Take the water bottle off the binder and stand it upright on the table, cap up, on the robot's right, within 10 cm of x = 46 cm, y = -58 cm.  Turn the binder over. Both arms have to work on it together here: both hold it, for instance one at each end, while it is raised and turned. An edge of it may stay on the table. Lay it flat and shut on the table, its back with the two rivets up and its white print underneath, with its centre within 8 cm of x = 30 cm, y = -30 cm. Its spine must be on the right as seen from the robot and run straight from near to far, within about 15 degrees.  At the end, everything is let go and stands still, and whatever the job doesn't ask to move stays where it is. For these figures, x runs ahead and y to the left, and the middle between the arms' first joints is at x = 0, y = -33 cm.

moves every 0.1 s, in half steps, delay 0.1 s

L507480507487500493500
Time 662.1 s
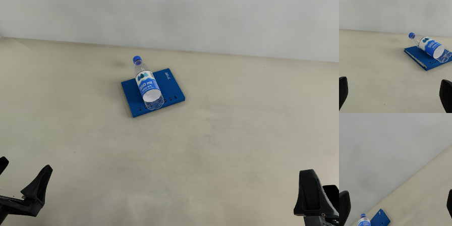C559 R564595271509503600574567491100 L423608282520528594598491482099

L513460513477500488500
L526430542460498479500
L538412565447496470500
L550416596443494467500
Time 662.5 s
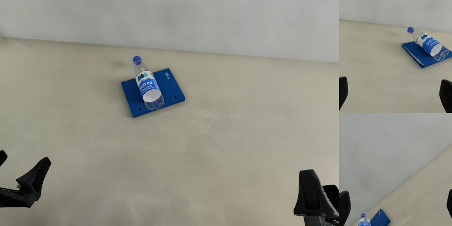C559 R564595271509503600574567491100 L424604284521538590598487483099

L560430615441492467500
L567458627443492473500
L573478630448492476500
L579502630452492480500
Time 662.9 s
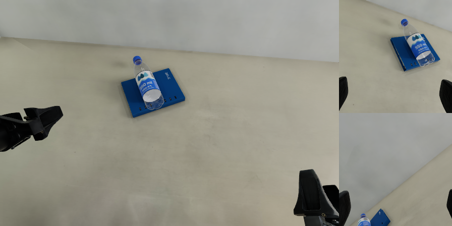C559 R564595271509503600574567491100 L434590305526563573594465496099

L581518630454492480500
L581540626454492484500
L582550619459492485500
L584568611461492487500
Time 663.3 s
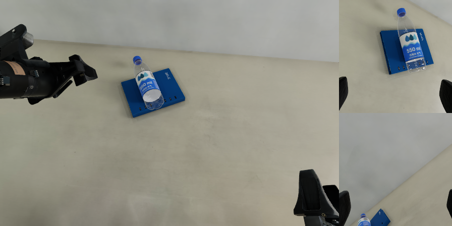C559 R564595271509503600574567491100 L447594327529578555590459510099

L583578605463492487500
L582592593463492489500
L580600586465492489500
L576608572467492491500
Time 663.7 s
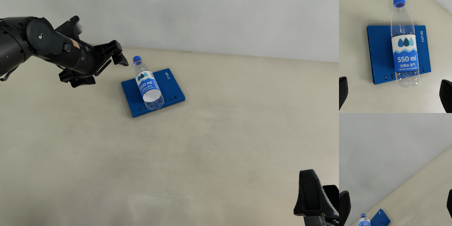C559 R564595271509503600574567491100 L459609345531586539588458523099

L572610562469492493500
L558592543475494494500
L547574530480494496500
L527538514488496495500
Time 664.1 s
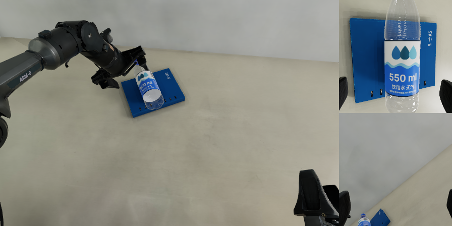C559 R564595271509503600574567491100 L469625354532591528586460532099

L516514505494498497500
L508500501
L508496499
L506498499
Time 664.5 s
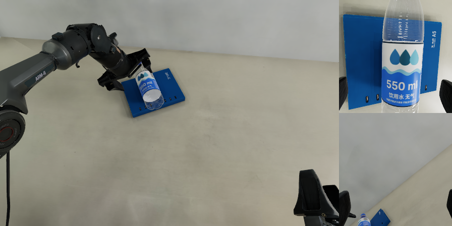C559 R564595271509503600574567491100 L471630356532592524585461535099

L506498499
L506500497
L506500497
L506500497
L506500497
L506500497
L506500499
L506500497
L506500499
L512510505
L519520512
L528536522502500500493
L534548527502500500493
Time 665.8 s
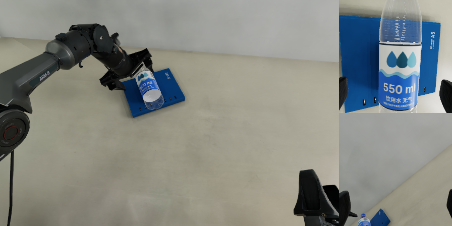C559 R564595271509503600574567491100 L473632357533592524585461535098

L535554531504500500492
L533556533504500500495
L524546528504498500492
L518536523504498500494
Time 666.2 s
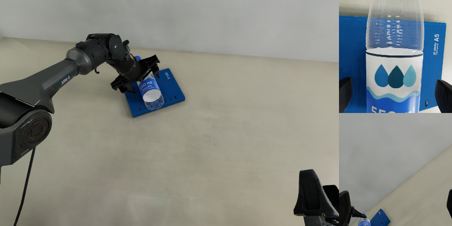C559 R564595271509503600574567491100 L478642361533592523585461535088

L507518515504498500473
L499506510506500499476
L497498508506500499460
L497498508506500499460
